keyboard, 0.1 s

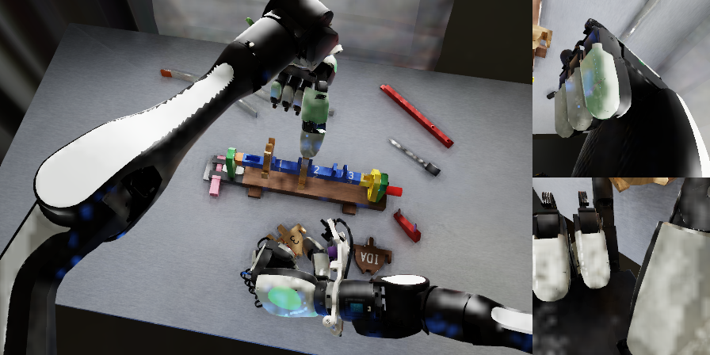R 27 716 178, -10 88 47, 98 0 20, 68, tips 37 121 70, 40 29 81, 24 77 -1, 40 74 -13, 55 71 -26. L 67 603 344, 24 74 -63, 13 62 78, 89, tips 13 -131 84, 17 -18 93, 15 -74 14, 32 -73 3, 49 -72 -7. Camera 750, 0 92 40, 100 0 0

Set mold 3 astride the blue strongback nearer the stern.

R> x44 L> z5
